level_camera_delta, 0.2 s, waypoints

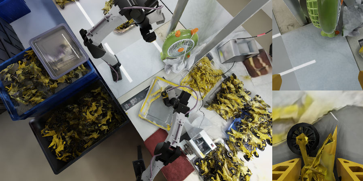R 237 931 122, -20 87 45, 92 0 40, 43. L 81 635 464, 46 87 15, 27 1 -96, 94. Camera 955, 0 98 18, 100 0 0

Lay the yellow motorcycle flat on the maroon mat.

R500497499499500500493 L500500500
